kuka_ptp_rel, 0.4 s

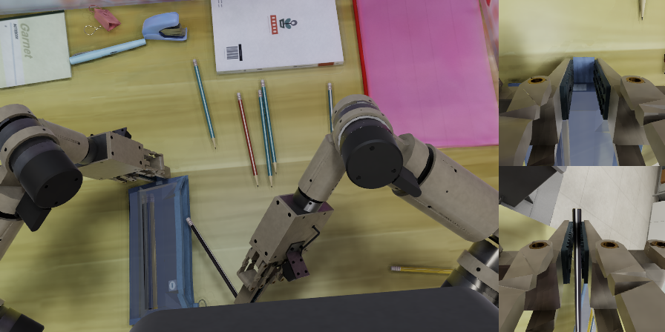R joints 156 -118 43 63 73 -100 50, 185 23 108, -55 46 -70, -23 72 66, 6. L joints 31 100 -52 -80 -36 100 -53, 408 155 43, 10 -40 -91, 1 -92 40, 16. Camera 99 27 901, 34 -3 -94, -8 -100 0

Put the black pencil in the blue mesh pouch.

R: PTP_REL {A1 -0.84, A2 -2.63, A3 -2.55, A4 -9.43, A5 -1.03, A6 10.57, A7 -5.74}
R: GRIP(0.0)
L: GRIP(0.0)
